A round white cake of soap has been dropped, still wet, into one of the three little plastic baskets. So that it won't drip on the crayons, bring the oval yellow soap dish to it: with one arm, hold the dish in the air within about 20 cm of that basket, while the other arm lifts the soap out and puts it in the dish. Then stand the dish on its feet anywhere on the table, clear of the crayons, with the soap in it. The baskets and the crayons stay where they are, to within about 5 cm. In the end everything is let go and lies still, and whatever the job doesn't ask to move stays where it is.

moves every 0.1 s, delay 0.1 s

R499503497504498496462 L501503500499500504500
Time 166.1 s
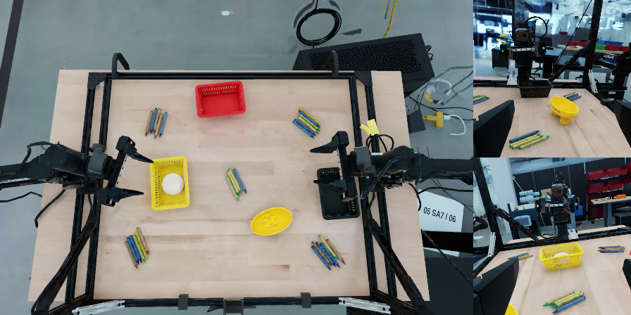C578 R549691288400496499498514599080 L443690280598495480480489403080

R497506494508496492462 L503506500498499508500
R495512488516491486474 L504512500497498516500
R494518484521488481493 L505517500496497521500
R494522479524482477500 L504524500497497528500
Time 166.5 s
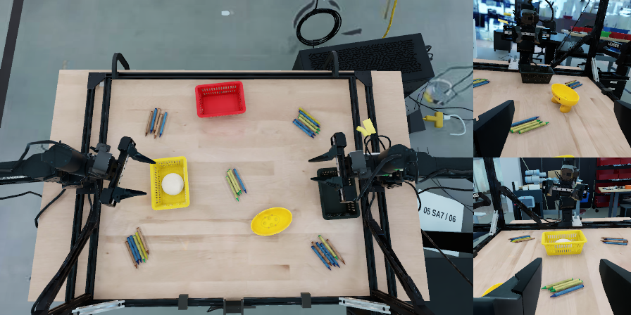C578 R548694284401510491491500600043 L445694280598510482484483403080

R494524476525477475500 L503528499498496533500
R496525475524472476500 L498529499501495535500
R497525475522470477500 L495530500504495536500
R499525475518467479500 L492528501507496535500
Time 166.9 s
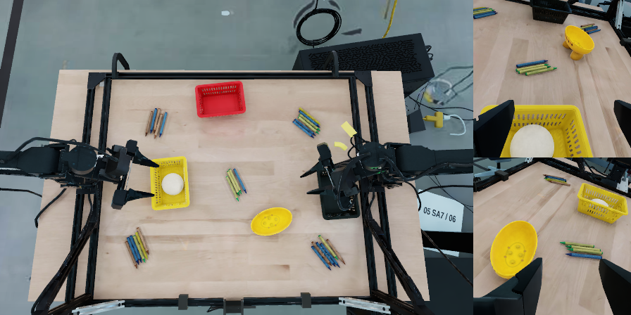C578 R546704275417547471456475586043 L445705280585552487499477403080

R500525474514464480500 L490525501509497534500
R501522476509465483500 L489519501510498529500
R500518478505467486500 L490513503511498524500
R500514483501475490500 L492508502508500517500
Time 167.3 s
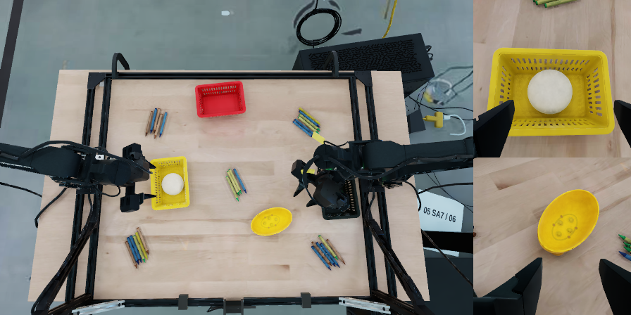C578 R545714265452573450416480550043 L441715280553585499511492401080

R500510488500482493500 L494506502506500512500
R500505494500492496500 L497503501503500506500
R501502498
hold
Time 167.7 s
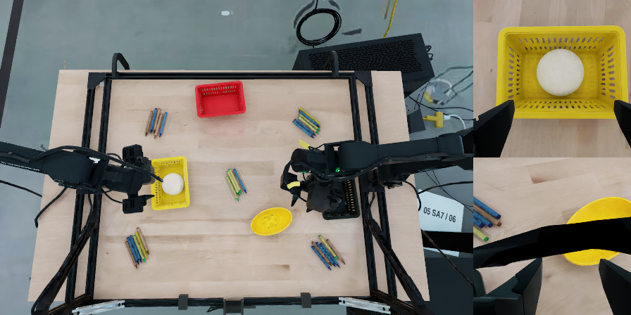C578 R545718261470576442406487531043 L439717281540591505511500401080

hold
hold
R499507498
R497514495
R494524489499499500500
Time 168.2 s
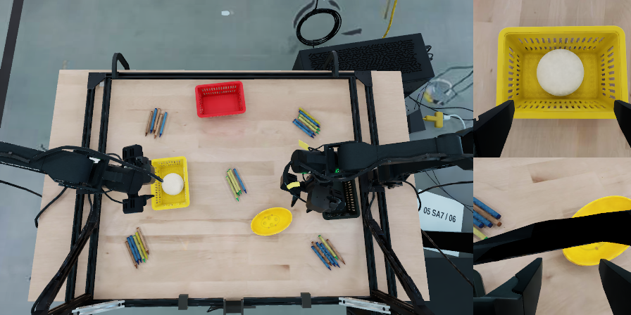C578 R545719261470576442406487531043 L439716281540591505511500401080

R491531485
R492529484
R492523486
R494517489
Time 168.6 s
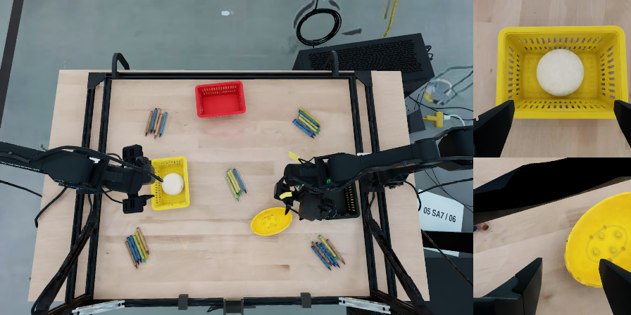C578 R542730255471576442406487531043 L439717281540591505511500401080

R495513491
R498507495
R500502498
hold
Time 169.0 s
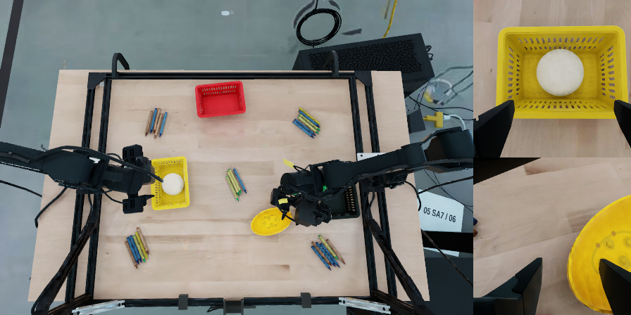C578 R541734252471576442406487531043 L439717281540591505511500401080

hold
hold
hold
R500501500500499500460
R500501500500499500460
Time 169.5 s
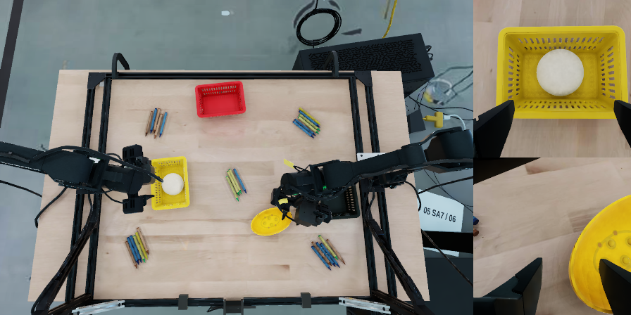C578 R541734252471576442406488531037 L439717281540591505511500401080

R499500500500500500471
R499499500500500500490
hold
hold
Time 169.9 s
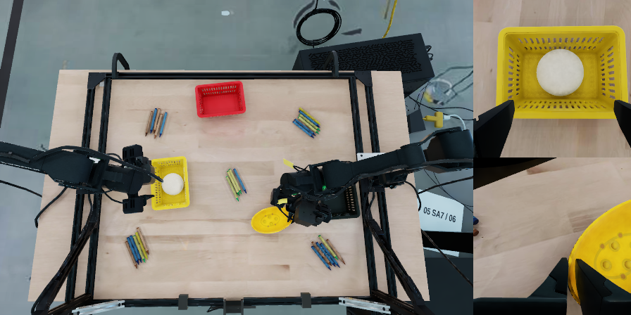C578 R541734252472576441405488530006 L439717281540591505511500401080

R494492501
R489484502
R474475504500508501496 L503507501
R463471505500516501496 L506514500
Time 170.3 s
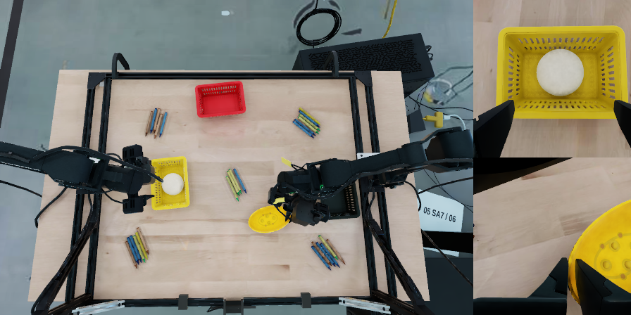C578 R537730253471576442406488531006 L439717281540591505511500401080

R451476508500529500496 L511528500
R445483510500537500496 L514536500
R441490510500543500496 L515537501
R439492511500546500496 L515534501500500499500
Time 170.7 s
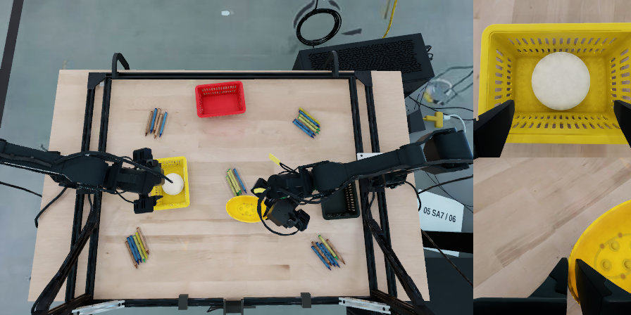C578 R518722255450576459426488567006 L443728281540591505512500401080

R441493511500539500496 L512526502
R442493511500533500496 L509519501
R456496508500518500496 L507514501
R470497506500508500496 L505514500
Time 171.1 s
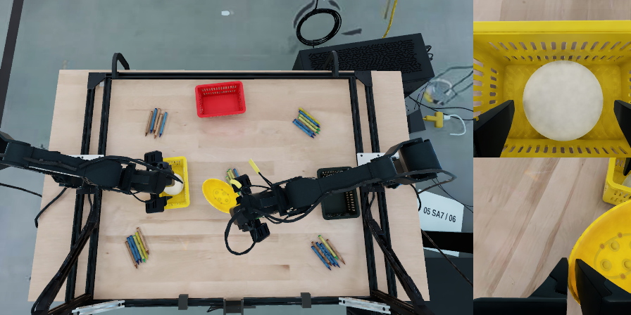C578 R495720259437577489468487594006 L448738281541591505512500401080

R486499502 L503508500
R495499501 L501503500
hold
hold
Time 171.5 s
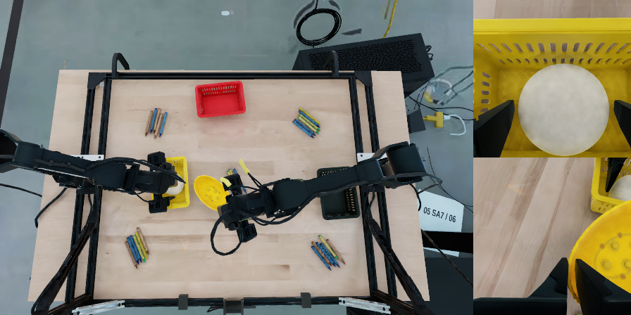C578 R489720260437577491471487595006 L449741281541591505512500401080

hold
hold
L500500500500500500460
L500500500500500500460
L500500500500500500460
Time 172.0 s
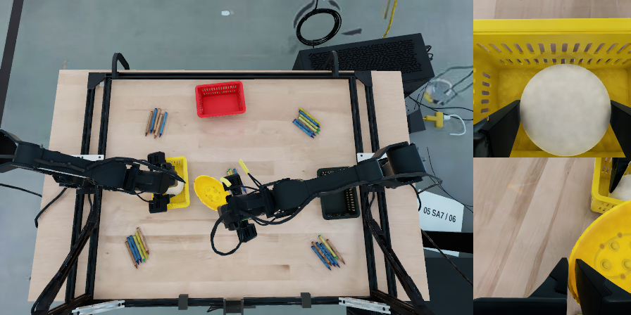C578 R489720260437577491471487595006 L449741282541591505512500401064

L500500500500500500460
L500490500500500500460
L500480500500500500460
L500462500500502499490
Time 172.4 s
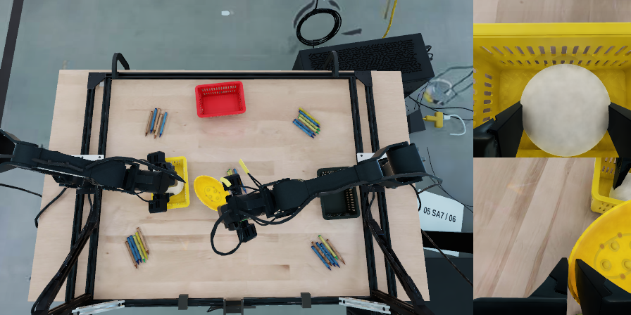C578 R489720260437577491471487595006 L449738282541591505512500401060

L500450499500504498490
L503447498499520492490
L505451497497534486490
L510460495497538484490
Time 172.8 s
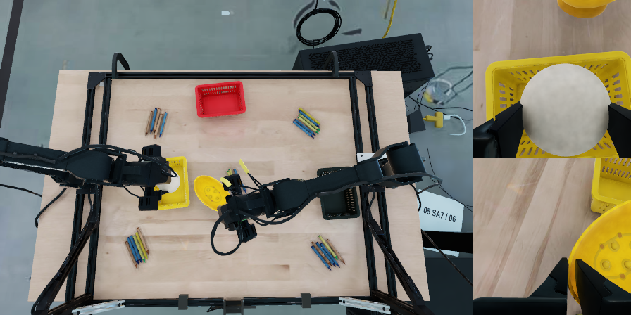C578 R489720260437577491471487595006 L450720282547588497495499400060

L514466493497535485490
L518478492497523490490
L520487493499514494490
L512496495499505498490
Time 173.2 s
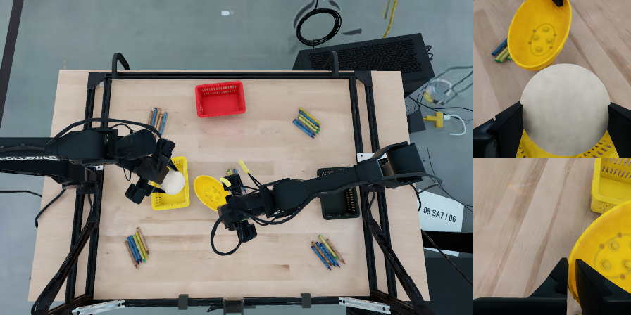C578 R489720260437577491471487595006 L456708279555578471454499411060

L505498498
hold
hold
hold
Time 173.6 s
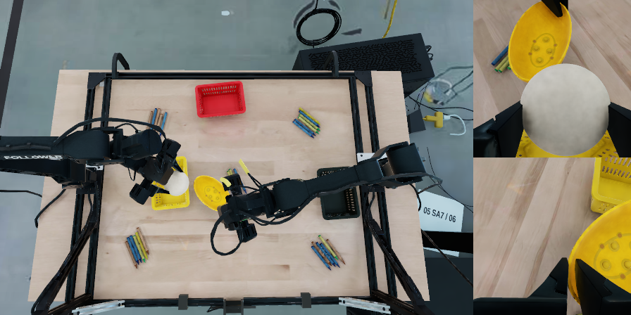C578 R489720260437577491471487595006 L458708278555578470452499412060

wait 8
L507500498
L515500496
L529500492
L540499489
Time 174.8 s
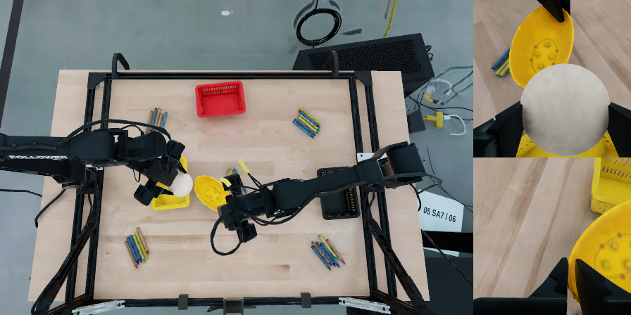C578 R489720260437577491471487595006 L463708277555578469452499412060

L544500488
L543501488
L530509491
L520515494
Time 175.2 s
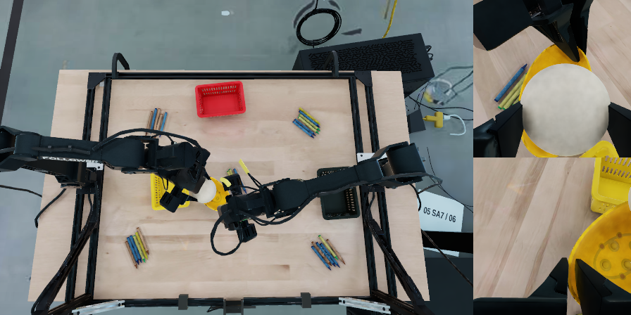C578 R489720260437577491471487595006 L479709273555578470452499412060

L509517498
L504514499
L501507499
L500503499
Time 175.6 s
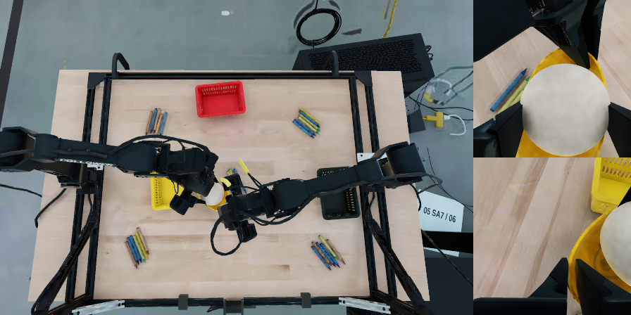C578 R489720260437577491471487595006 L483715272555578470452499412060

L500500500500500500521
L500500501500500500521
L500500500500500500518
hold
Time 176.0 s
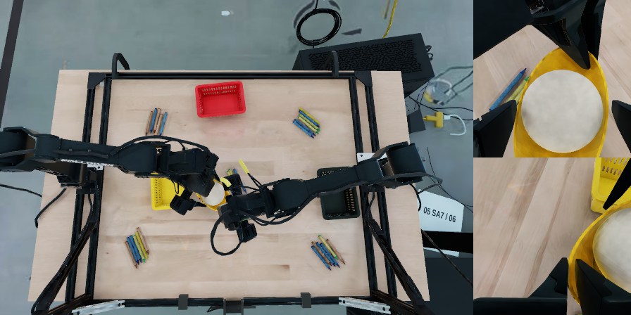C578 R489720260437577491471487595006 L483715272555578470452499412078

hold
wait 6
L494492503
L488484506
R501503493 L473472511
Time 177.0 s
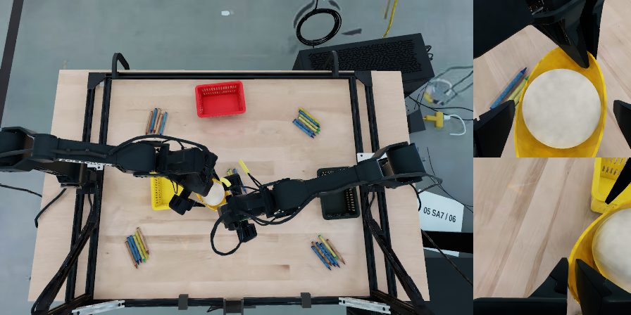C578 R489720260437577491471487595006 L481714273555578470453499412079

R502504486 L461465515
R505509473 L451466515
R506514466 L448471513
R505521466 L459479508
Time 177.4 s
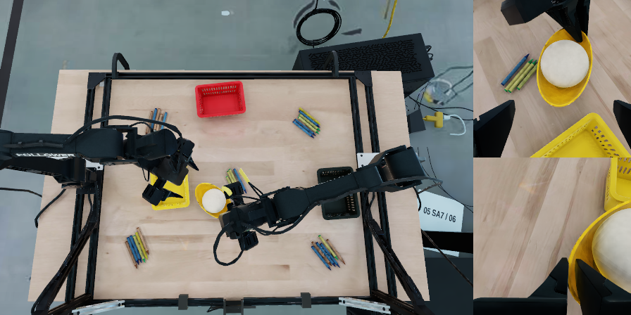C578 R491723253437577491471487595006 L466700278555578470453499412079

R505525470 L471485505
R503523482 L486493502
R502518491 L496497501
R500512497
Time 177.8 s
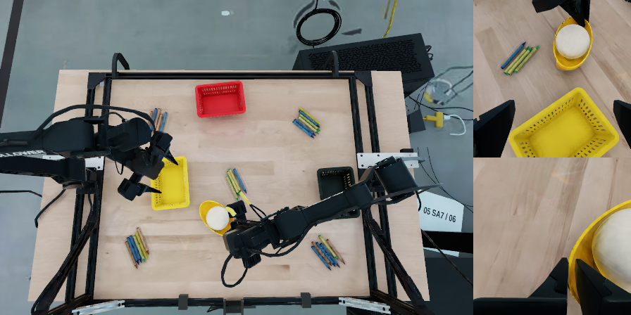C578 R493732242437577491471487595006 L456695280555578470453499412079

R500510499
R500505499
R501502500
hold
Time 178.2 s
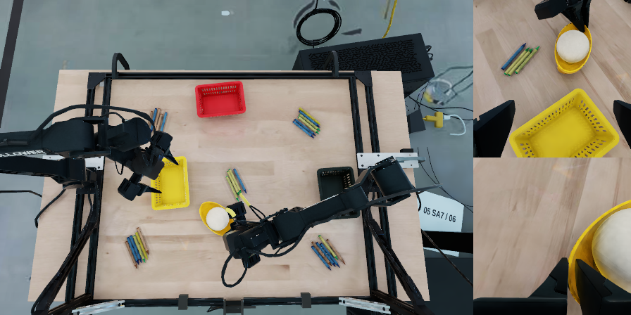C578 R492735242437577492471487595006 L456695280555578470453499412079

hold
R500501500500501500514
R500501500500501500513
R505494500500500500510
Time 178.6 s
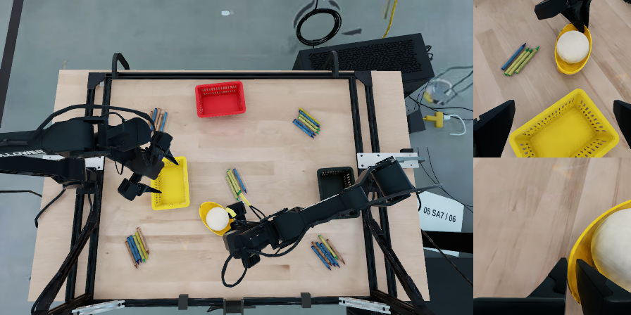C578 R492735242437577492472487595012 L456695280555578470453499412079

R510489501
R518478502
R524470503
R525462503500500500540
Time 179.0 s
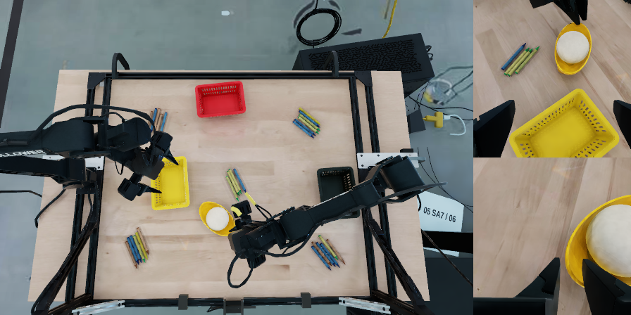C578 R497728243437577492472487595017 L456695280555578470453499412079

R523458503500500500540
R517467501500500500531
R511476501500500500512
R506488500
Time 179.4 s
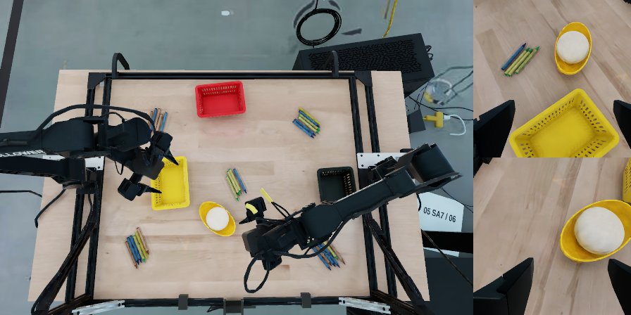C578 R505714244437577492472487595058 L456695280555578470453499412079

R502496500
hold
hold
hold
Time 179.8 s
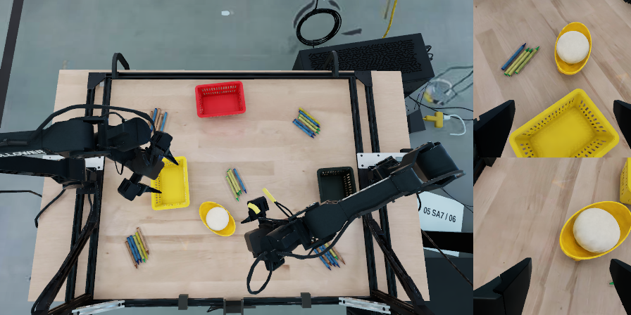C578 R506712244437577492472487595060 L456695280555578470453499412079

hold
hold
hold
hold
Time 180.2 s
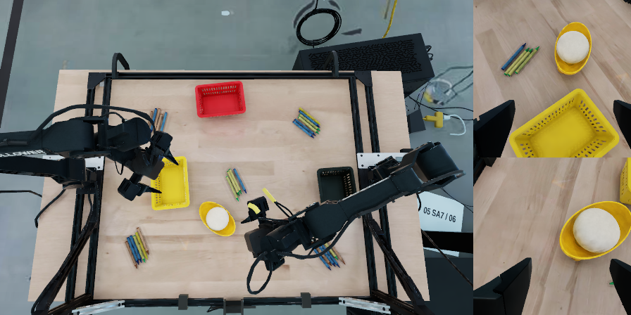C578 R506712244437577492472487595060 L456695280555578470453499412079

hold
hold
hold
hold
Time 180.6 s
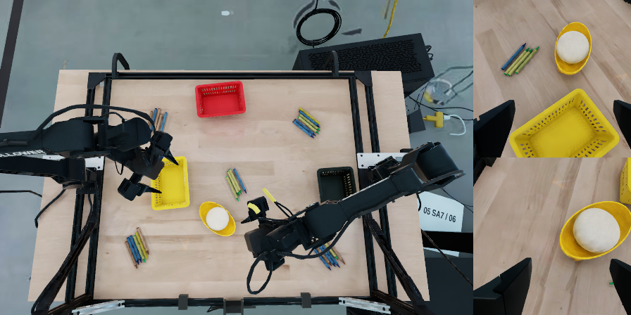C578 R506712244437577492472487595060 L456695280555578470453499412079

hold
hold
hold
hold
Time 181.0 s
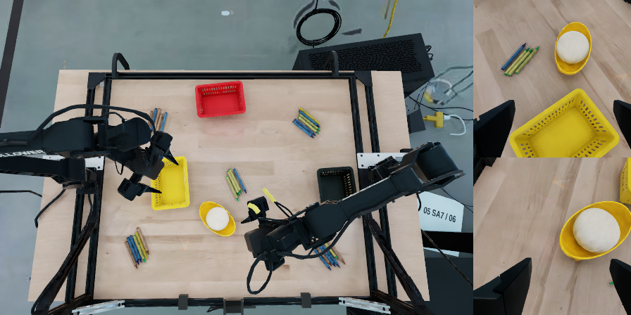C578 R506712244437577492472487595060 L456695280555578470453499412079

done
